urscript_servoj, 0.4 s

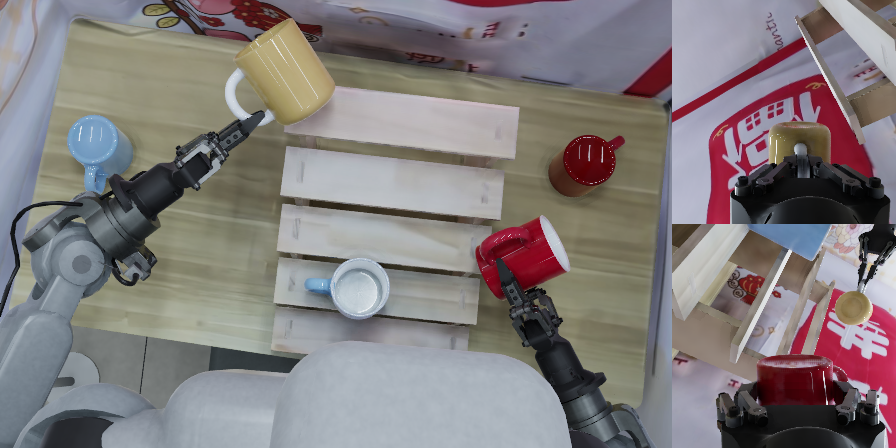R joints 51 -66 -135 118 -100 5 48, 253 -201 237, 86 51 5, -27 35 90, 79. L joints 94 -47 -37 -123 84 -22 -27, 384 128 351, 63 -77 13, 42 19 -89, 12. Camera 108 10 1320, 16 1 -99, 8 -100 0
servoj([0.8846, -1.1585, -2.3565, 2.0515, -1.7444, 0.0907, 0.8370]) # right
rq_move(30) # right
servoj([1.6405, -0.8185, -0.6465, -2.1458, 1.4730, -0.3825, -0.4768]) # left
rq_move(220) # left

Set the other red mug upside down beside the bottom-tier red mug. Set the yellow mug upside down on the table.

servoj([0.8873, -1.1583, -2.3730, 2.0144, -1.4979, 0.2595, 0.8084]) # right
rq_move(147) # right
servoj([1.7519, -0.8624, -0.7317, -2.1376, 1.1963, -0.4509, -0.4091]) # left
rq_move(255) # left
